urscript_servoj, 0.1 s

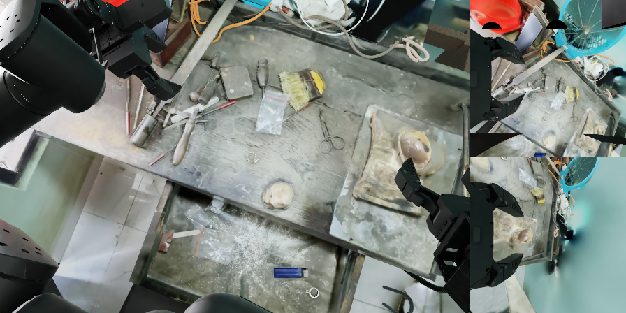R joints 9 -31 -6 -140 -62 71 -29, 446 -216 145, 72 19 -67, 25 -97 0, 100. L joints -6 57 -4 -133 -3 85 -64, 409 320 136, 31 -22 -92, -69 -72 -7, 84. Camera 158 56 828, 21 10 -97, 43 -90 0
servoj([0.1495, -0.5437, -0.1071, -2.4512, -1.0771, 1.2355, -0.5071]) # right
rq_move(18) # right
servoj([-0.1056, 0.9895, -0.0693, -2.3174, -0.0602, 1.4795, -1.1252]) # left
rq_move(56) # left

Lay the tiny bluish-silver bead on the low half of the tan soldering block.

servoj([0.0432, -0.5783, -0.0236, -2.3444, -1.0845, 1.2358, -0.4893]) # right
servoj([-0.5535, 1.0273, -0.5887, -2.2178, -0.0935, 1.5626, -1.2005]) # left
rq_move(79) # left
